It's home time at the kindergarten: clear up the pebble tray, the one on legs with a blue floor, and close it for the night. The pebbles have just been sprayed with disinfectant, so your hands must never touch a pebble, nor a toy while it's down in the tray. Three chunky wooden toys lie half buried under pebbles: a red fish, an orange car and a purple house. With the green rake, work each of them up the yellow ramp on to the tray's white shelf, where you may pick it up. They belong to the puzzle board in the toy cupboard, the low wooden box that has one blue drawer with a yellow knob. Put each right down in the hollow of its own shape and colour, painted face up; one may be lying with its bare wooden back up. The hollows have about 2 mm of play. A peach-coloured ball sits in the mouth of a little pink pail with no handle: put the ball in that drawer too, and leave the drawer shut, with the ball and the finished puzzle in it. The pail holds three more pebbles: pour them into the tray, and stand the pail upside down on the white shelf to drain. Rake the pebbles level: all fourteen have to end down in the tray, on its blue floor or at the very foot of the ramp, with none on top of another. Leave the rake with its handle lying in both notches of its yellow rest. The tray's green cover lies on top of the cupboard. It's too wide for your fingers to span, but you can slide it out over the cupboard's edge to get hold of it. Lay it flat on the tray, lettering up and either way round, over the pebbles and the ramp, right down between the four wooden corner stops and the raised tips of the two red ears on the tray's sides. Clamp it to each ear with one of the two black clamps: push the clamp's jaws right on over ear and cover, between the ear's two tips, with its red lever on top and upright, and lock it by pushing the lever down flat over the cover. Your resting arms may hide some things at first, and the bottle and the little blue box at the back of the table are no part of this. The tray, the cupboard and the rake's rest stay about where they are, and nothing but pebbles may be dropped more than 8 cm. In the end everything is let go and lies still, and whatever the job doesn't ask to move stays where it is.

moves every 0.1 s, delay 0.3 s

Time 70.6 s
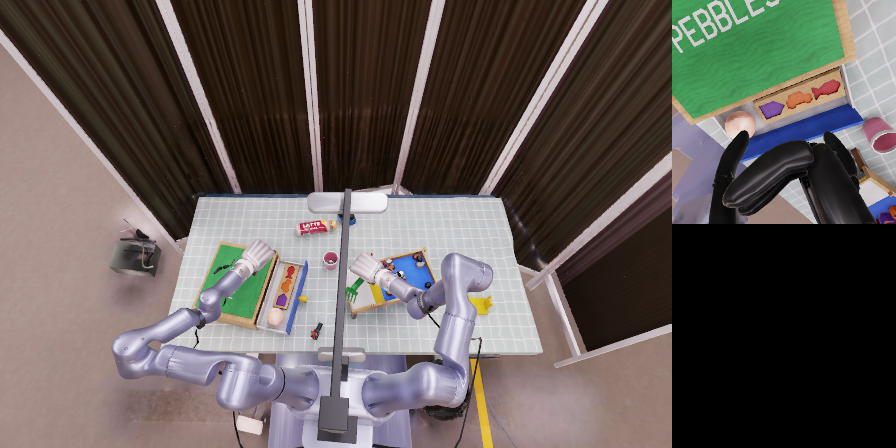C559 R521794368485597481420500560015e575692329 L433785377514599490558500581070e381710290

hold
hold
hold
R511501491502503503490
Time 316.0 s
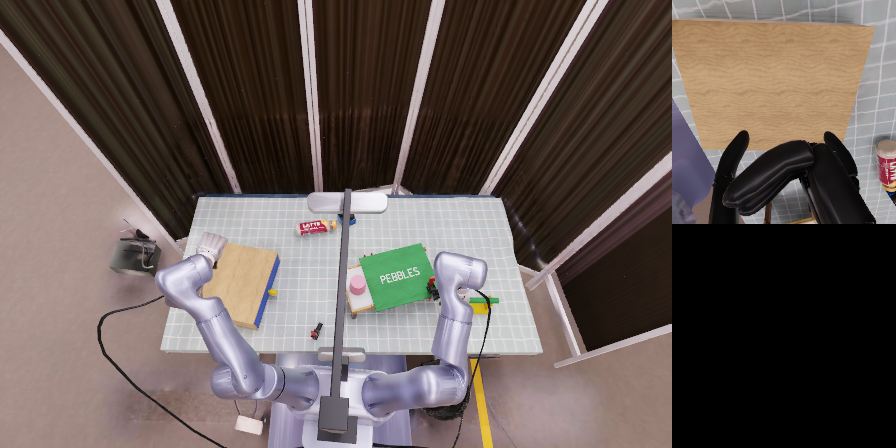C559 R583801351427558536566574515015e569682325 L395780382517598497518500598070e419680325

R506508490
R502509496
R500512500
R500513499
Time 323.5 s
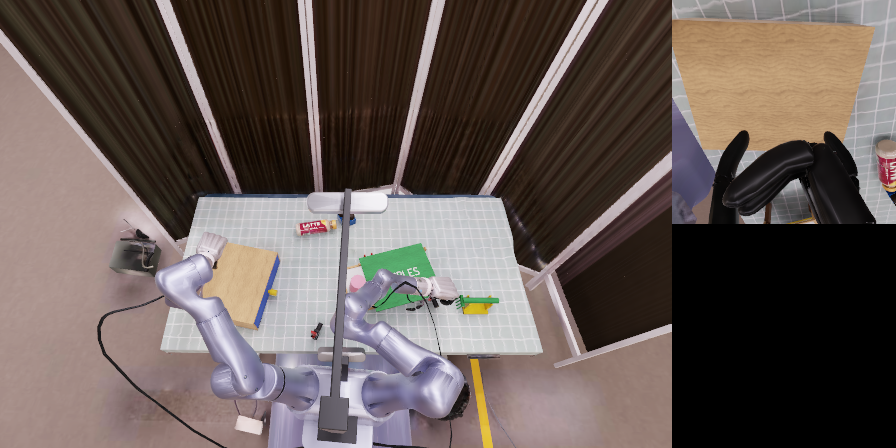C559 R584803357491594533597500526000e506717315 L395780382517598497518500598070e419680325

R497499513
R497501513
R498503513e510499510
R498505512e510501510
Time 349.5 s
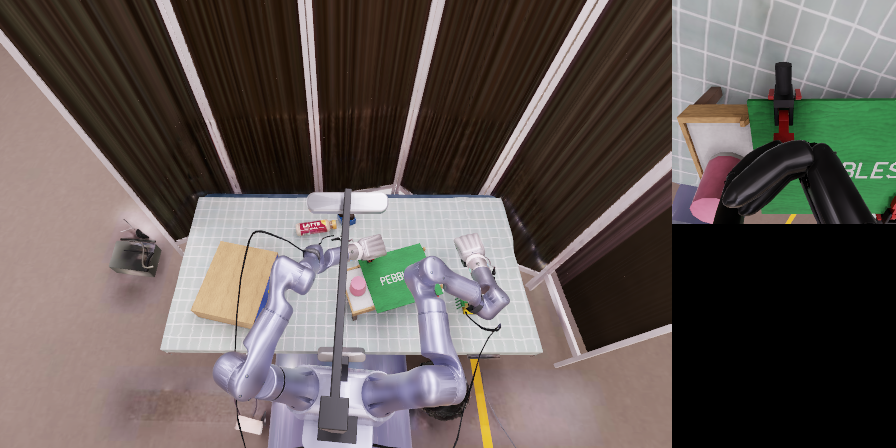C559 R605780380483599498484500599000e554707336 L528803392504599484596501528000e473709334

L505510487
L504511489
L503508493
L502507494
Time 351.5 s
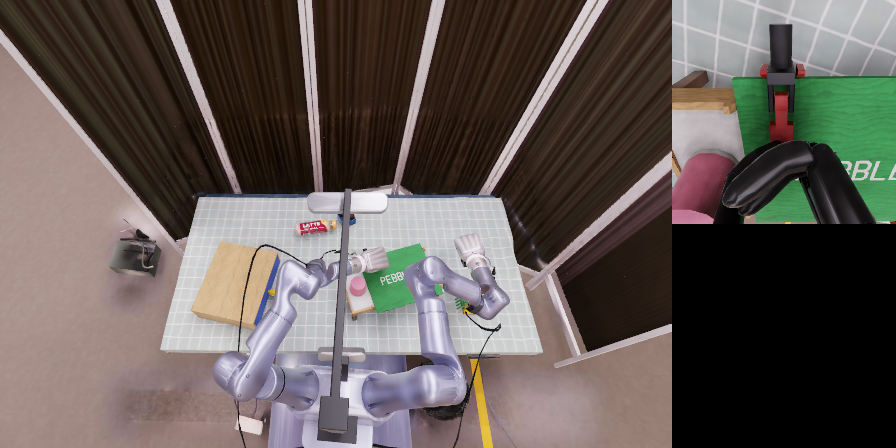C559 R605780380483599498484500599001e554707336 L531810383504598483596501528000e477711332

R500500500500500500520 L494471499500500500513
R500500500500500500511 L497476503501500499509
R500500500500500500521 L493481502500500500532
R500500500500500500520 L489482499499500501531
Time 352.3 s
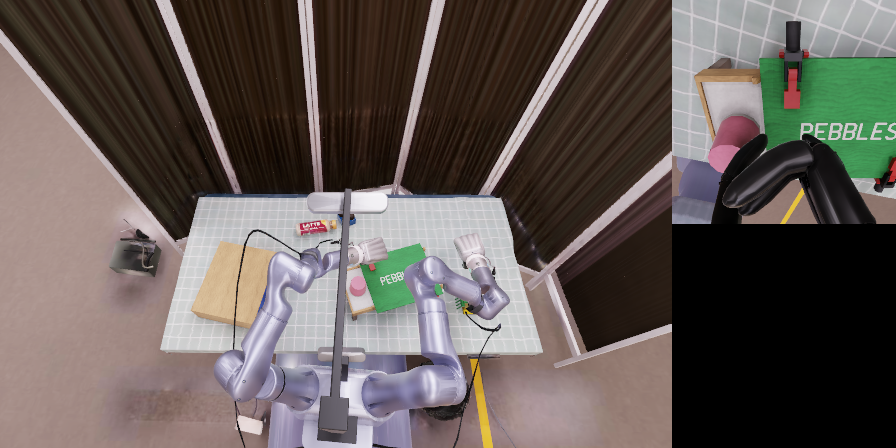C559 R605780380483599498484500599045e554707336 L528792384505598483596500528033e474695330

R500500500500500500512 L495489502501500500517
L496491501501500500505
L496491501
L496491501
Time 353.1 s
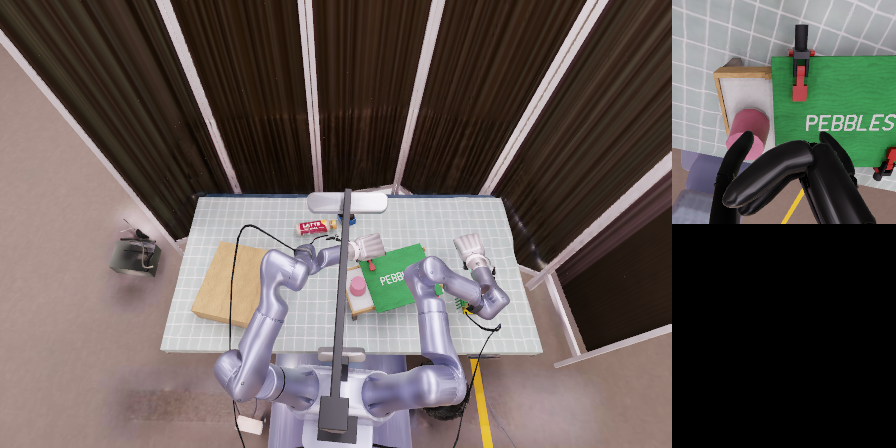C559 R605780380483599498484500599063e554707336 L524785384505599484596500528062e471689329

hold
hold
hold
hold
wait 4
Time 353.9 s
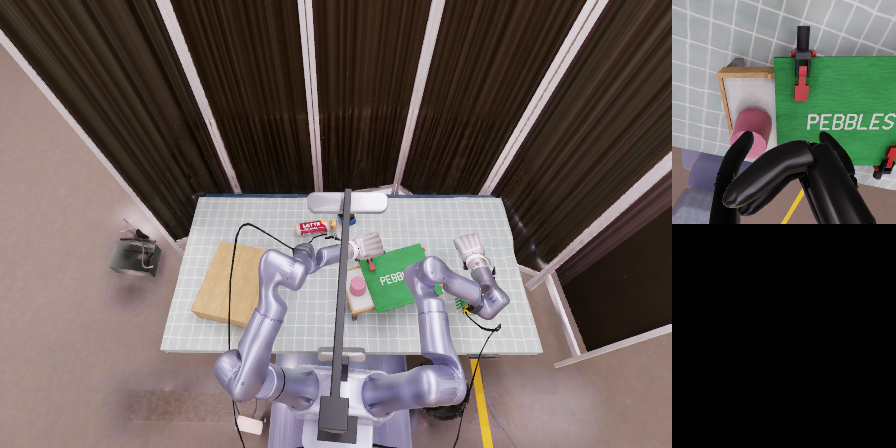C559 R605780380483599498484500599063e554707336 L524784384505599484596500528062e471687329

hold
hold
hold
hold
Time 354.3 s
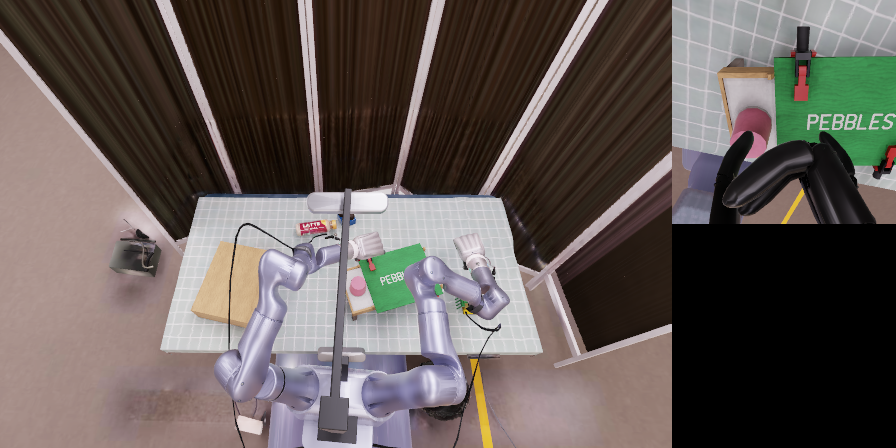C559 R605780380483599498484500599063e554707336 L524783384505599484596499528062e471687329

hold
hold
hold
hold
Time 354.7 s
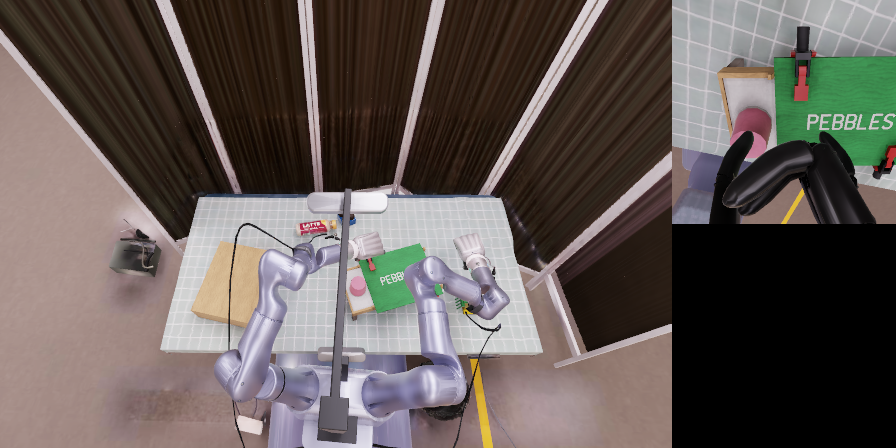C559 R605780380483599498484500599063e554707336 L524783384505599484596499528062e471687329

hold
hold
hold
hold
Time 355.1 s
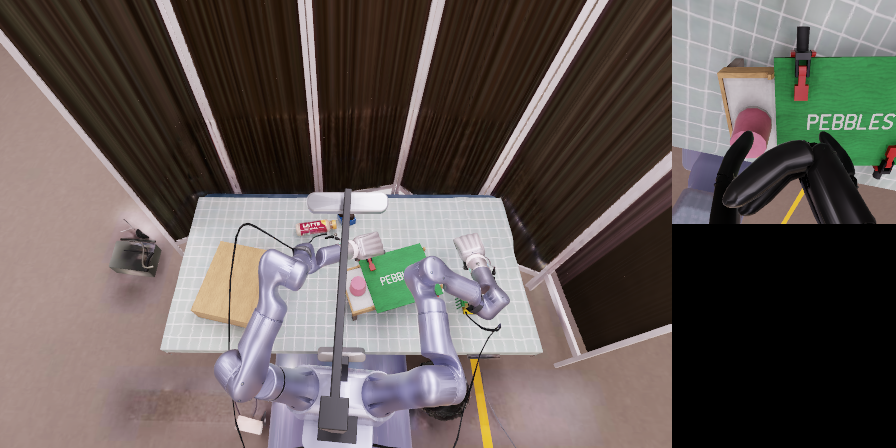C559 R605780380483599498484500599063e554707336 L524783384505599484596499528062e471687329

done
